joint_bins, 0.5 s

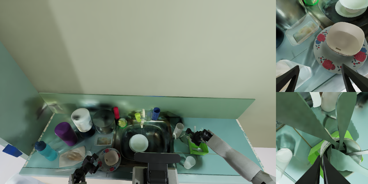R joints -34 -82 52 114 -35 -53 32, 490 -395 186, 28 12 -95, 78 -61 15, 5. L joints -41 14 36 -133 -14 29 59, 317 399 158, 67 -25 -70, -54 -81 -23, 77. Camera -46 69 1305, 70 1 -71, 2 -100 1

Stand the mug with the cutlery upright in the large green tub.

67 125 194 114 69 122 77 0 137 130 158 145 146 147 150 241
